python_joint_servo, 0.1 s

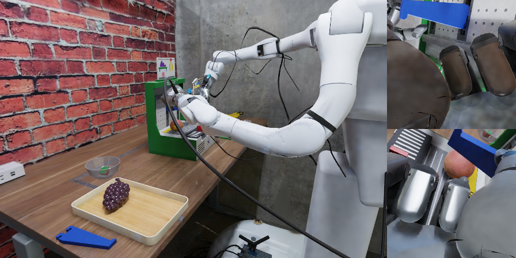R joints 23 -42 -90 -68 134 -57 -19, 603 -8 208, 15 98 -9, 20 5 98, 44, tips -23 -129 249, -20 -183 250, -3 -137 150, 18 -140 143, 34 -152 127. L joints 57 23 0 -104 26 -20 -10, 561 87 245, 22 -83 -52, 95 7 29, 75, tips -55 123 240, -56 211 239, -19 146 142, 0 150 131, 19 159 122. Camera 42 970 418, 45 -85 -28, -88 -47 0
right.servo_j([0.406, -0.730, -1.573, -1.195, 2.337, -0.991, -0.335])
right.gripper.move(0.044)
right.move_thumb(-0.023, -0.129, 0.249)
right.move_index(-0.020, -0.183, 0.250)
right.move_middle(-0.003, -0.137, 0.150)
right.move_ring(0.018, -0.140, 0.143)
right.move_little(0.034, -0.152, 0.127)
left.servo_j([0.994, 0.404, -0.002, -1.807, 0.450, -0.352, -0.177])
left.gripper.move(0.075)
left.move_thumb(-0.055, 0.123, 0.240)
left.move_index(-0.056, 0.211, 0.239)
left.move_middle(-0.019, 0.146, 0.142)
left.move_ring(0.000, 0.150, 0.131)
left.move_little(0.019, 0.159, 0.122)

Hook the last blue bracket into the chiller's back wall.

right.servo_j([0.404, -0.758, -1.570, -1.225, 2.335, -0.987, -0.332])
right.gripper.move(0.047)
left.gripper.move(0.078)
left.move_thumb(-0.055, 0.124, 0.240)
left.move_ring(0.000, 0.150, 0.132)
